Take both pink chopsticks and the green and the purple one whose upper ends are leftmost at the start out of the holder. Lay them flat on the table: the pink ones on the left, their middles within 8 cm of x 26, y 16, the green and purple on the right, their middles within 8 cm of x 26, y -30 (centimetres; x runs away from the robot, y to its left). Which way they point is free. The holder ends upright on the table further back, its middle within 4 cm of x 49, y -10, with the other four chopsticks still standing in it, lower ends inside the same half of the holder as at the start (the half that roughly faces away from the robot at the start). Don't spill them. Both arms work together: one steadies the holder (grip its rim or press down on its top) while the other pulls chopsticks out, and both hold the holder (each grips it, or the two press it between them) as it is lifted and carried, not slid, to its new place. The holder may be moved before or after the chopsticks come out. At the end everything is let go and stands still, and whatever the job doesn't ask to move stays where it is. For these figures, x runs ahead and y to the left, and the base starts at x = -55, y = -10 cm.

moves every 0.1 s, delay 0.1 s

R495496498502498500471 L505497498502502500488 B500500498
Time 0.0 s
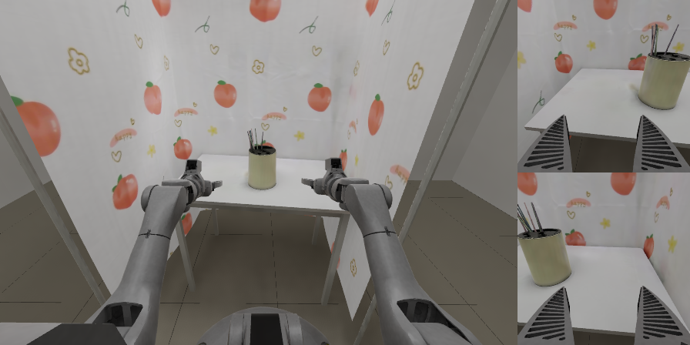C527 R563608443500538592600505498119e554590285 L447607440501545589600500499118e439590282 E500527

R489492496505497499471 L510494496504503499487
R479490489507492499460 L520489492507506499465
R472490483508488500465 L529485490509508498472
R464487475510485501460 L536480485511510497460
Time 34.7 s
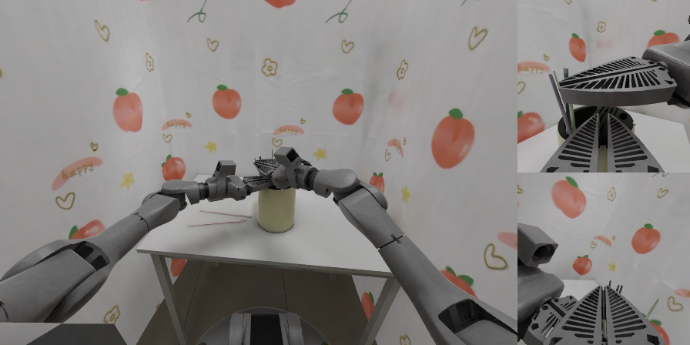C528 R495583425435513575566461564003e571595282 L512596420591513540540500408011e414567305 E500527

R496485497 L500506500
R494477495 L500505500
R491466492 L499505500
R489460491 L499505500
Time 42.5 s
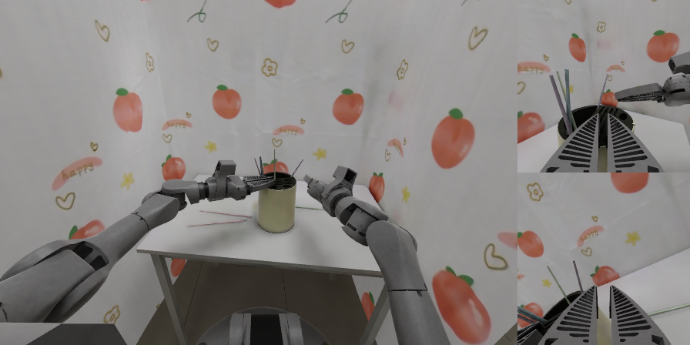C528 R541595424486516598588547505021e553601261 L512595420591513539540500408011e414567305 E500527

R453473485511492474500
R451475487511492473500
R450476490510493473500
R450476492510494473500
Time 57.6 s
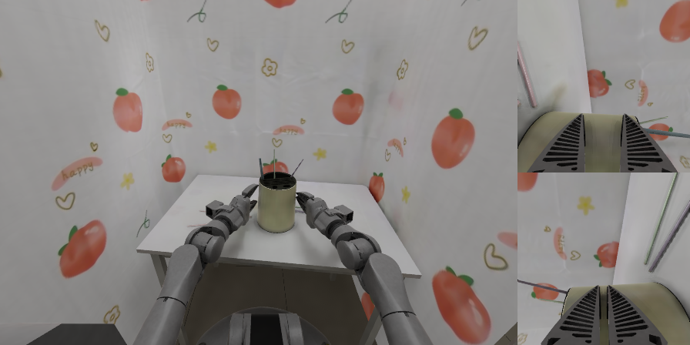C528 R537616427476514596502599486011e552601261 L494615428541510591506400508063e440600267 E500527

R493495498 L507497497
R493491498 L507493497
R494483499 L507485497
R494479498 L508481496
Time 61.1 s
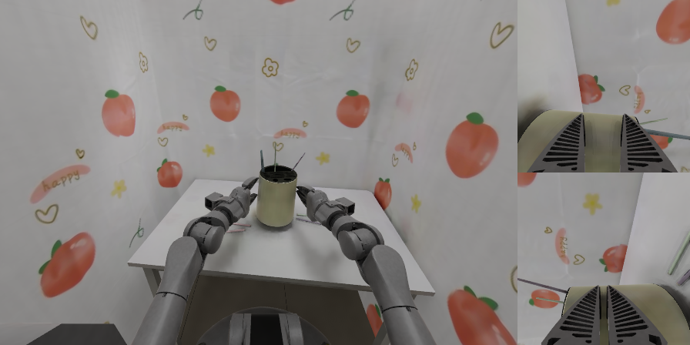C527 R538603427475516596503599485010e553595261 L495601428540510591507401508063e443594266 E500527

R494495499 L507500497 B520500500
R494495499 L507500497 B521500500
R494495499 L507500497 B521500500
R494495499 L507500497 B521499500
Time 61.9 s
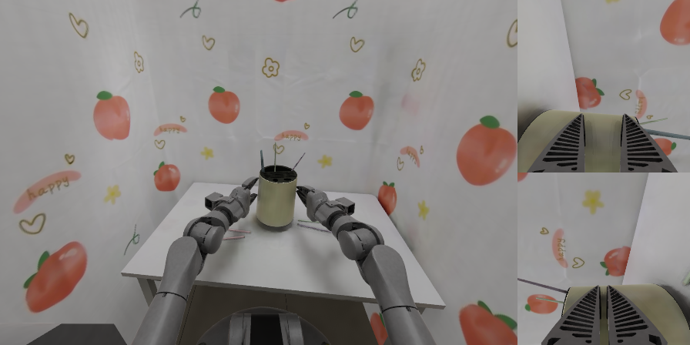C527 R538610427476516596503599485010e552602261 L495607428540510591507401508063e442601267 E500527

R494495499 L507500497
R494495499 L507500497
R494495498 L508500497
R494495498 L508500497
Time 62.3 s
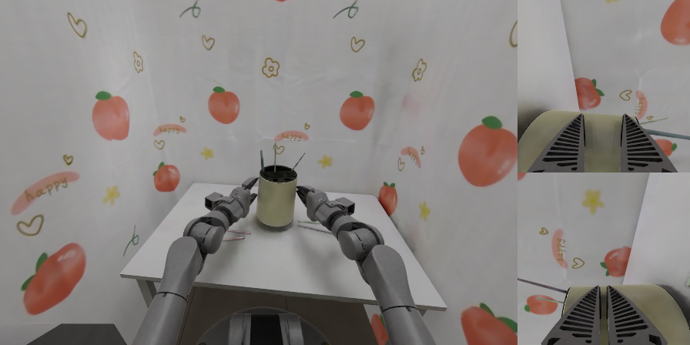C528 R539611424476516596503599485010e553604258 L496609425540510591507401508063e443603264 E500527

R494496499 L507500497
R494496499 L507500497
R494496498 L507500497
R494496503 L508500501
R495496508 L508500506
R495495518 L509499516
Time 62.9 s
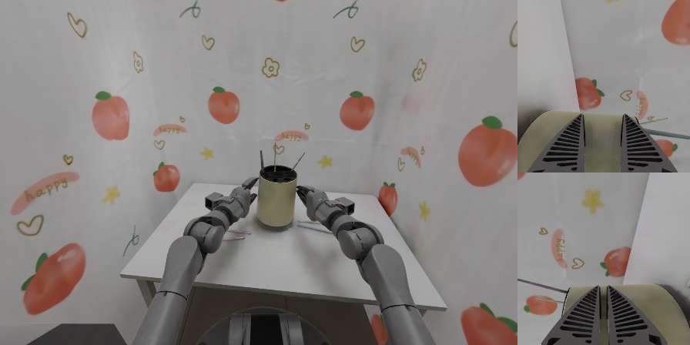C528 R539612425476516596503599484010e553603261 L496610427540511591507401508063e443602267 E500527

R496493525 L509498523
R496492534 L509496532
R497491541 L510496539500501500500
R497492543 L510497541
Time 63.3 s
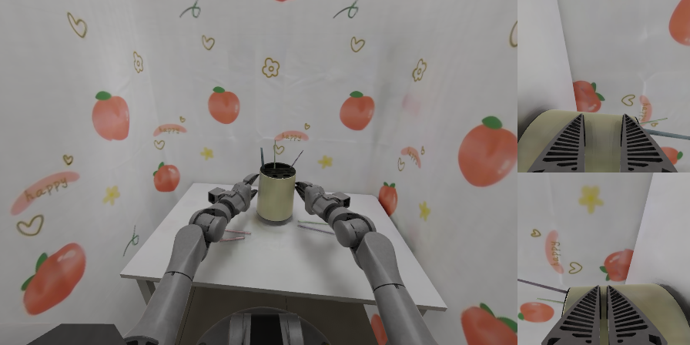C528 R540613436476516596502599484010e554601270 L496611437540511591507401509063e443599276 E500527

R497492542 L510497540
R496496536 L509501535
R496499532 L509503530
R495503524 L508506522
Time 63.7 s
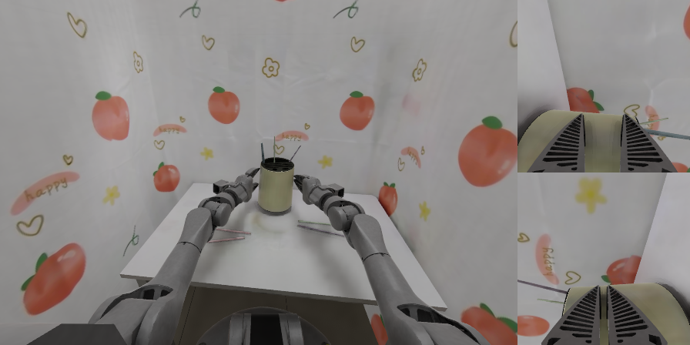C528 R541614451476516596502599484010e555594285 L497612452540511591507401509063e444590292 E500527

R495504517 L508507515
R495505511 L508509509
R495505507 L508509506
R494503503 L507507502
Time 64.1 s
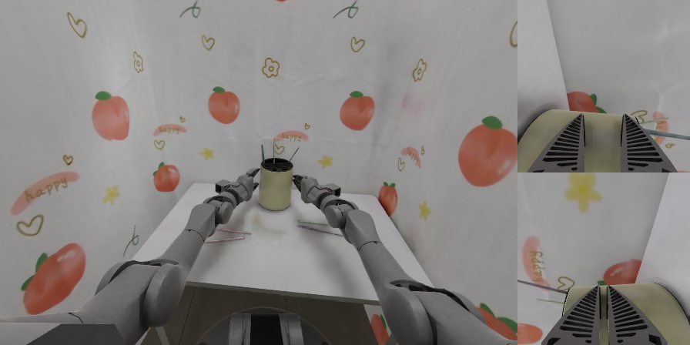C528 R541618458476516596502599485010e556589293 L498616459540510591507401509063e444583300 E500527

R494502501 L507505500
R495502500 L508505498
R495503499 L508504497
R494503499 L508504497
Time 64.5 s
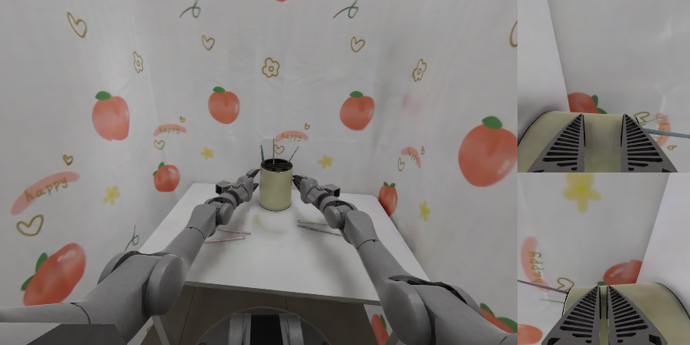C528 R541618459476514596502599486010e556588294 L497617460540510591506401508064e444580303 E500527

R494503498 L508504497
R498503498 L504504497
R502502498 L500503497
R505502498 L497503497
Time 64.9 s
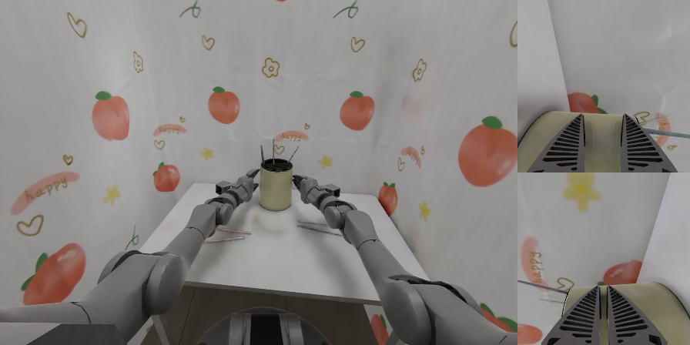C528 R541618459476514596502599486010e556588294 L498617460541510591506401508064e444580303 E500527

R508502498 L493503498
R507501499 L494504499
R504500500 L496503500
L498502500
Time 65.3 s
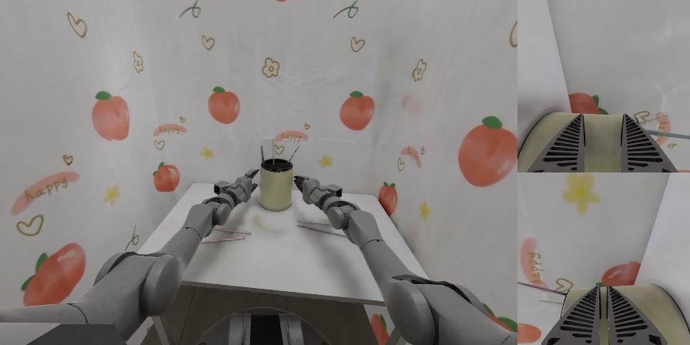C528 R542619458475515596503599485010e557588294 L496618459542510590507401508064e442580303 E500527

L498501500
L498501500
L498501500
hold
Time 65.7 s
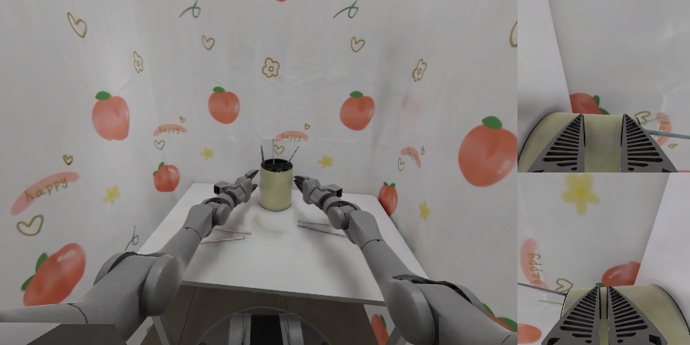C528 R543619458475515596503599485010e558588295 L496618459542510590507401508064e442581302 E500527

hold
hold
R504500497 L495500497
R507500495 L490499493
R513501486500499500506 L482498480
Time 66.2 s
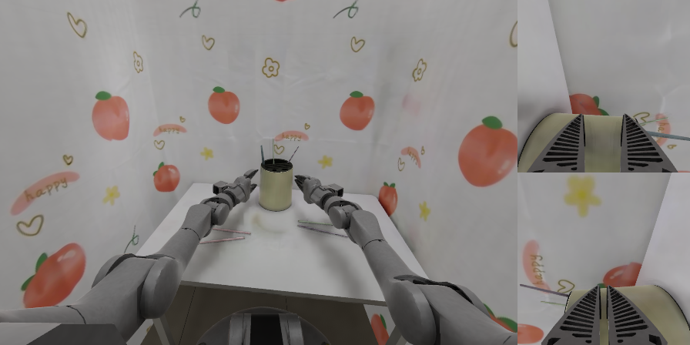C528 R544618458475514596502599486010e558589293 L495617458541510590507401508064e441582300 E500527

R517500479500499500506 L476497468
R520500468499500500525 L476497454
R519499459499500500523 L479497446
R516499456499500499535 L486500455499500500505
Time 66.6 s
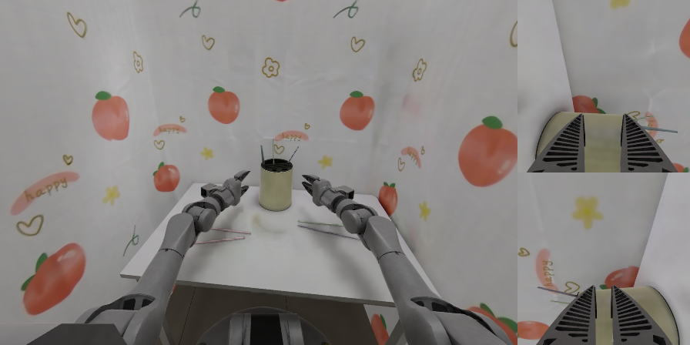C528 R551615449474514596501599486031e562594285 L486613445541510591507401508064e437593285 E500527

R513500456499500499526 L491502468499500500505
R509501466499500500522 L496501484
R505504476499500500512 L499502494
R502504488499500500506 L500501498e504502497
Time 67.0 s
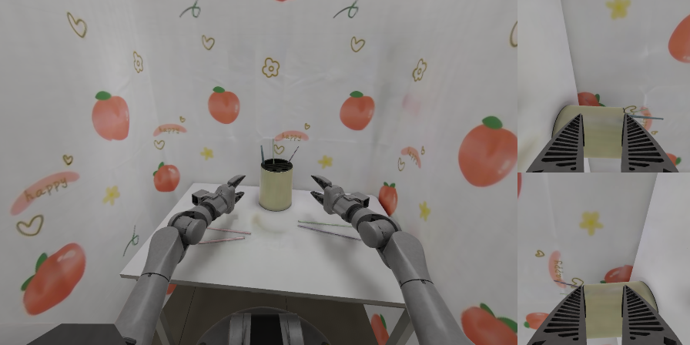C528 R556613435474514596502599486067e564601272 L482613435541511590507401509067e436599273 E500527

R500504495
R500502498 L502501500
R500502498
R500502498
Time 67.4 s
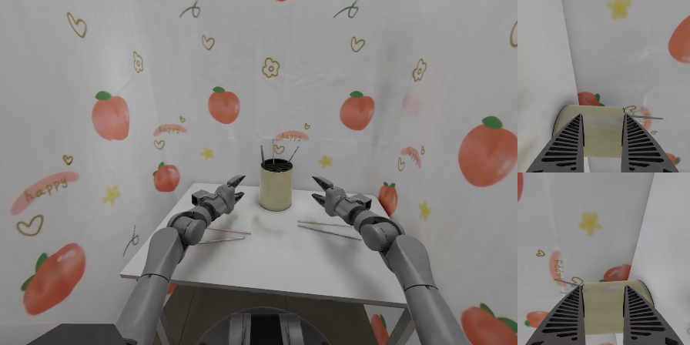C528 R557614433474514596502599486070e564602270 L482613434541510590506401509067e436599272 E500527

R500502499
hold
hold
hold
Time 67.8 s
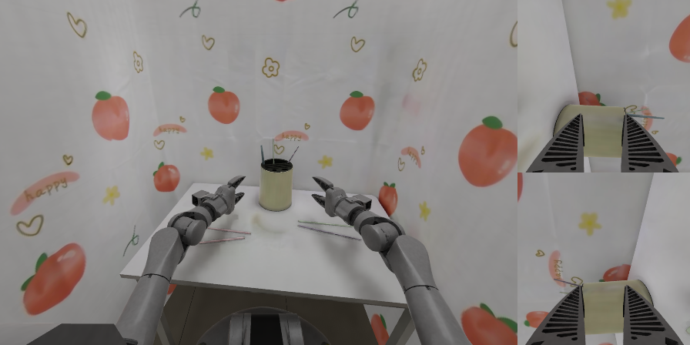C528 R557614433474515596502599485070e564602269 L482613434541511590507401509067e436599272 E500527

hold
hold
hold
hold
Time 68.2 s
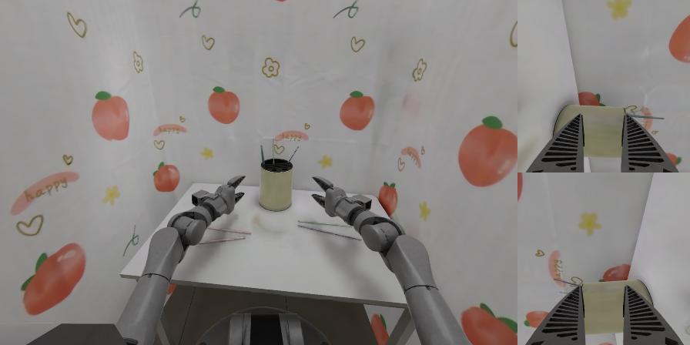C528 R557614433474515596502599485070e564602269 L482613435541511590507401509067e436599272 E500527

hold
hold
hold
hold
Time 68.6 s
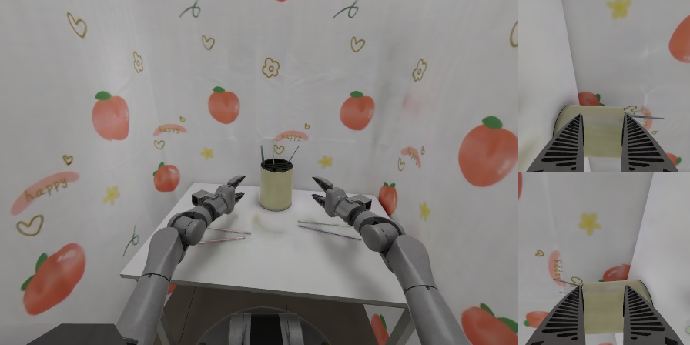C528 R557614433474515596502599485070e564602269 L482613435541511590507401509067e436599272 E500527

hold
hold
hold
hold
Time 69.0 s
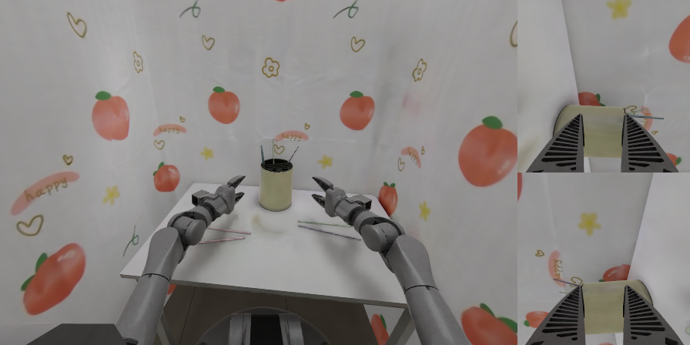C528 R557614433474515596502599485070e564602269 L482613435541511590507401509067e436599272 E500527

done
